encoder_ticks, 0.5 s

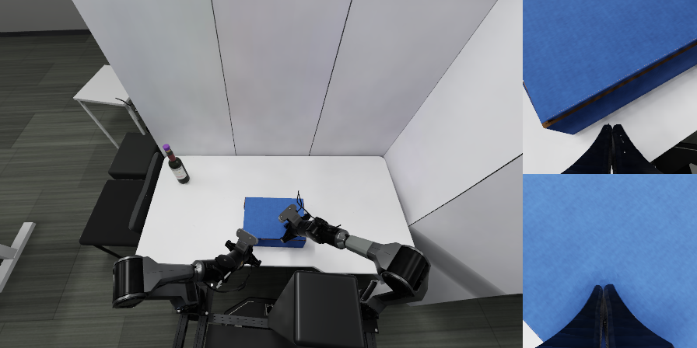R joints 50 92 -48 -6 20 8, 252 -35 122, 36 37 -86, 71 -71 -1, 0. L joints -70 71 -21 64 27 -93, 167 108 115, 52 -31 -80, -51 -86 0, 0. Camera -83 47 1022, 55 3 -84, 3 -100 -1
2614,3096,1505,1982,2277,2135,0,1248,2857,1811,2778,2351,990,0

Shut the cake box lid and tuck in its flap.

2608,3100,1518,2003,2310,2102,0,1241,2855,1812,2768,2367,984,0
